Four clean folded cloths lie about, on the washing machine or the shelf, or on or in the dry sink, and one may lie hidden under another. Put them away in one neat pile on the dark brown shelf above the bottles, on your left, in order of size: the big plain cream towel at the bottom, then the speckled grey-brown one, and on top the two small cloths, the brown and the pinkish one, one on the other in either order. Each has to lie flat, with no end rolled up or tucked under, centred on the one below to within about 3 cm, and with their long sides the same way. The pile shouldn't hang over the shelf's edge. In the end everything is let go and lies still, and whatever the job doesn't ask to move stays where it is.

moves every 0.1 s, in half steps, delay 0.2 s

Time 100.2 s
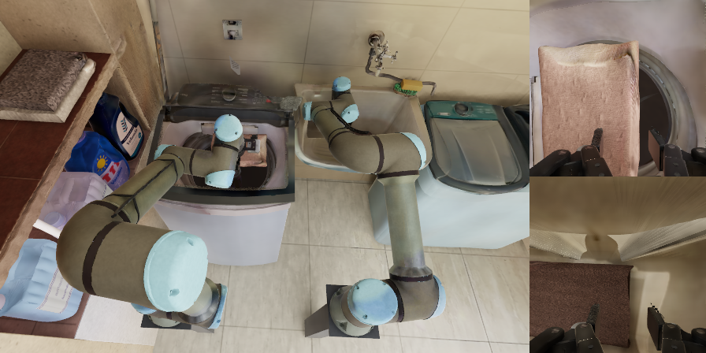C558 R598788493516599500401516502050 L480730409500594533500533406049

L498528502
L499534504
L499534504
L500522502500500500460
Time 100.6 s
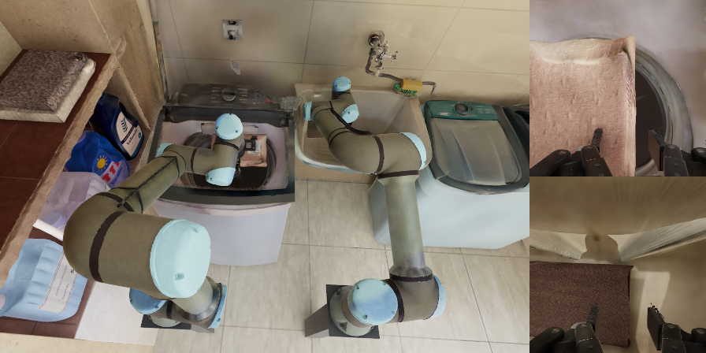C558 R598788493516599500401516502050 L480734409501595530500530405049

L500510500500500500460
L498502500500500500460
L498502500500500500468
L498502500500500500483
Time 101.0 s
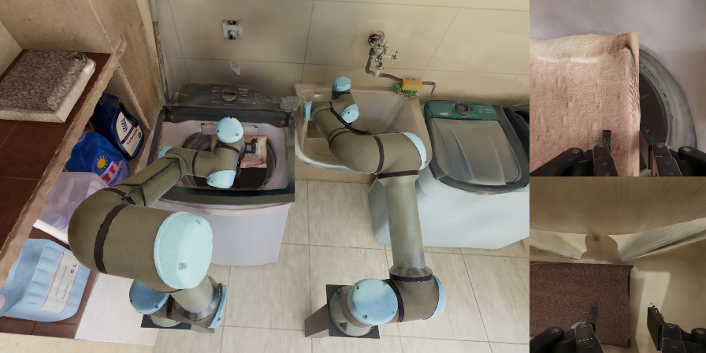C558 R598788493516599500401516502050 L480738410501595530500530405017

L500500500500500500491
L500500500500500500491
L500500500500500500491
hold
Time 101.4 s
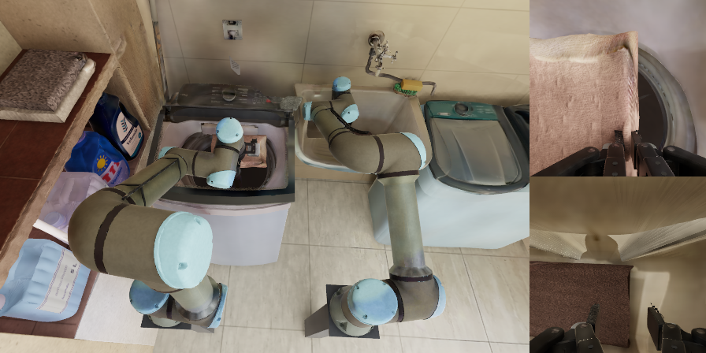C558 R598788493516599500401516502050 L480738410501595530500530405009

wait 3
L500490508510500502491
L499480514520500502491
L501474516524500501491
L501472516527500499491
L501470518527500499491
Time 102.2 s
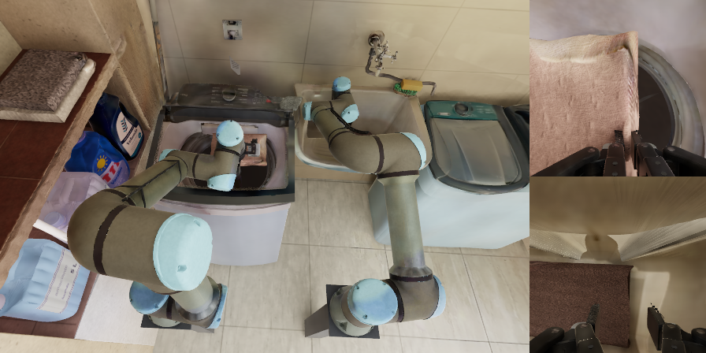C558 R598788493516599500401516502050 L480736412500593537500537407009

L501472516526500501491
L501472518524500501491
L501472516526500501491
L501474516524500501491
